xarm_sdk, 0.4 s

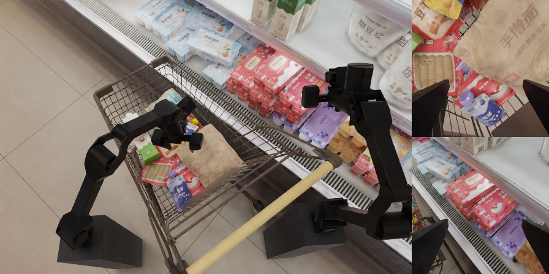R 355 -393 457, 75 3 -66, 3 -100 -1, 86. L 305 67 172, -15 -14 -98, -25 -95 17, 86. Camera -151 3 1206, 44 -3 -90, -6 -100 0
right.set_servo_cartesian([354.5, -392.6, 456.7, -179.6, -48.9, 1.6])
right.set_gripper_position(850)
left.set_servo_cartesian([304.9, 67.4, 171.6, 170.1, 6.1, -15.6])
left.set_gripper_position(848)

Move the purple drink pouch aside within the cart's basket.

right.set_servo_cartesian([354.5, -392.5, 456.8, -179.5, -48.9, 1.6])
left.set_servo_cartesian([226.5, 74.6, 145.2, 178.9, 17.6, 3.4])
left.set_gripper_position(846)
